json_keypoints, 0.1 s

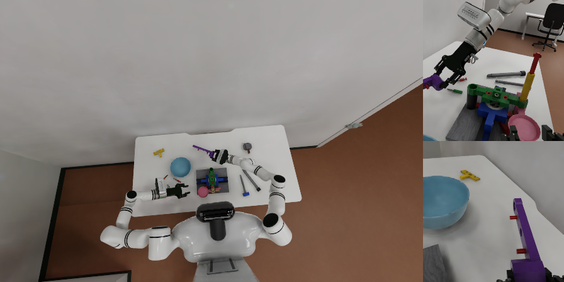R 466 -27 90, 42 59 -69, 88 -44 16, 40. L 229 165 183, 11 -86 -50, -97 -21 15, 37. Camera 74 11 1396, 36 -2 -93, -10 -100 -1
{"right": {"points": [416.0, -97.7, 172.7, 439.8, -13.8, 85.1, 492.8, -40.0, 94.8]}, "left": {"points": [215.8, 268.1, 242.9, 201.2, 159.0, 187.3, 256.5, 171.0, 178.6]}}

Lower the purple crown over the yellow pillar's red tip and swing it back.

{"right": {"points": [418.4, -93.8, 184.2, 460.4, -19.6, 99.2, 478.4, -26.9, 104.1]}, "left": {"points": [248.7, 277.5, 253.9, 224.4, 171.7, 194.8, 280.8, 181.6, 182.9]}}
